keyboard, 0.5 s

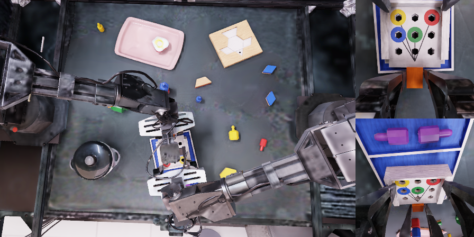R -9 665 -41, -6 97 25, -98 -2 -17, 68. L -26 678 57, 5 96 -26, -98 0 -18, 28. Camera 708, 0 99 15, 100 0 0

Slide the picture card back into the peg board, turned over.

R> a1 r3 w1 L> d10 r40 w15 k2 q3 l1 z9
